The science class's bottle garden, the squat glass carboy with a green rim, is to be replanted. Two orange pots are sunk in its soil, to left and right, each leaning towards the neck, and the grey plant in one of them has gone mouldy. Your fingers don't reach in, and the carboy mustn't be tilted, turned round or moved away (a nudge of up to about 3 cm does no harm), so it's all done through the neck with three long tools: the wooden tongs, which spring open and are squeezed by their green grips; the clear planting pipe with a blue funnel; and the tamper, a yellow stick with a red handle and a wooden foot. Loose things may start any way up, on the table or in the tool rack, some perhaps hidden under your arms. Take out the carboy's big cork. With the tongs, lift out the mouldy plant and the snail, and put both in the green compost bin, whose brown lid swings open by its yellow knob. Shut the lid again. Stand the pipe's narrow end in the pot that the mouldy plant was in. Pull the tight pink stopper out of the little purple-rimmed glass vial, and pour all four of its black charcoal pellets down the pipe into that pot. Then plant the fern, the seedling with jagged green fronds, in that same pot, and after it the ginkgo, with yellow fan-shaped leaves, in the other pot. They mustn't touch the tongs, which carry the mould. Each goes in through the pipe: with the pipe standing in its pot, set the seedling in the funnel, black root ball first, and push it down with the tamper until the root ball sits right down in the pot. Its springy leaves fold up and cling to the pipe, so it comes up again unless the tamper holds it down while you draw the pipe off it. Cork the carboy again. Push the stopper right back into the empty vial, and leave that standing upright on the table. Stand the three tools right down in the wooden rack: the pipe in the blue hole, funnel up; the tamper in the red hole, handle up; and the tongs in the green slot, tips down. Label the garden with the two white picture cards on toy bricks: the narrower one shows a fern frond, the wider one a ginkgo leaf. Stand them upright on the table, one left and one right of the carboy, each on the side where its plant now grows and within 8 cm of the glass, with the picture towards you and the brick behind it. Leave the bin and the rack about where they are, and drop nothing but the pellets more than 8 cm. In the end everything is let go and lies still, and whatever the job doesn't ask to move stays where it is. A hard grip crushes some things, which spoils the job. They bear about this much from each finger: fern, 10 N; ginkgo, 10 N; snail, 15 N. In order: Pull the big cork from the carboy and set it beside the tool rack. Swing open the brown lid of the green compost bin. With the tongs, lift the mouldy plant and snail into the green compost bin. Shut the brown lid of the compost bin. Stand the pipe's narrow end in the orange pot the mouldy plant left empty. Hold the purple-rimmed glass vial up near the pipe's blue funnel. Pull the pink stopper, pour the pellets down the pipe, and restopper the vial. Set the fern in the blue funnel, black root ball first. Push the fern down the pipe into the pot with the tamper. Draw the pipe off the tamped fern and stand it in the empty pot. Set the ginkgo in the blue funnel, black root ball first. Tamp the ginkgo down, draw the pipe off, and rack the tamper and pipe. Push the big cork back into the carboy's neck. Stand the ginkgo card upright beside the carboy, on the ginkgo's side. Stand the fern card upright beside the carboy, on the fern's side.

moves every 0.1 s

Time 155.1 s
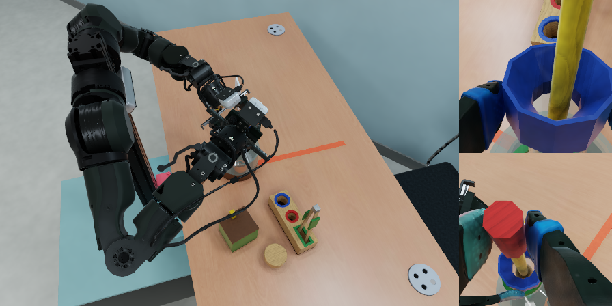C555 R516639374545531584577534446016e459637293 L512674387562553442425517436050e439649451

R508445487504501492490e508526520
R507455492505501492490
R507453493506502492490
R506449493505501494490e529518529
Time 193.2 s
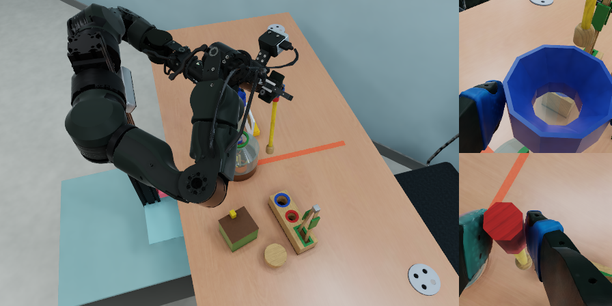C555 R529627382558569542568487428016e492611311 L508659403580522443444489418052e423639461

R507506489505503496490 L501482502
R510507486506504495490 L500477505
R514513478506507496490 L501469506
R508504489505504495490e491516492 L501479504
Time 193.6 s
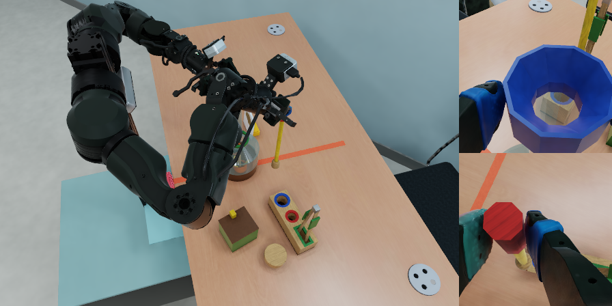C555 R533634373563567539560490421016e487615304 L507651403579522443444489418052e423636463

R509504489504504495490e491517493 L501490502
R511505487506504495490
R514511480506507495490
R510503488505505495490 L501500502
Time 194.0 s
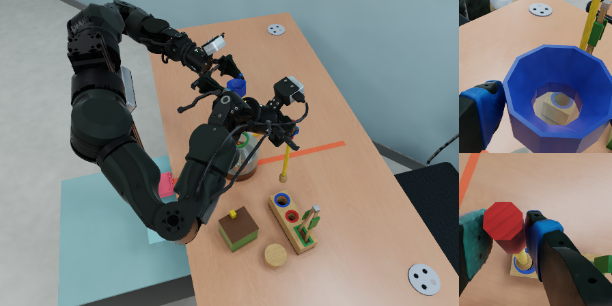C555 R538641364569564534551491415016e481621299 L507649404580521443444490418052e423635463

R510504489505504496490 L501500502
R515505485507506495490
R518511476506508496490e485511492
R512504487505505496490e491510496
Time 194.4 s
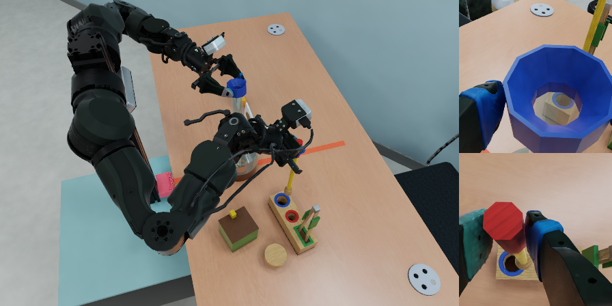C555 R542648355572563531543495410016e476623296 L508649404580521444445490417052e423635463

R513504488505505496490
R518506485505506496490
R519508481504507497490
R521507491502505503490
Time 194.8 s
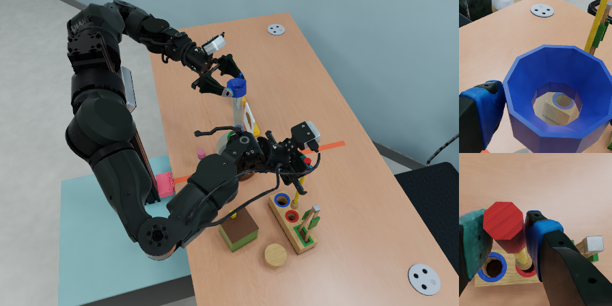C555 R547655347573563525535497406016e475625295 L508649404580521444445490417052e423635463

R525505498500504507490e518514518
R529501508500502509490e527513527
R528497512500500510490
R522490511500500505490
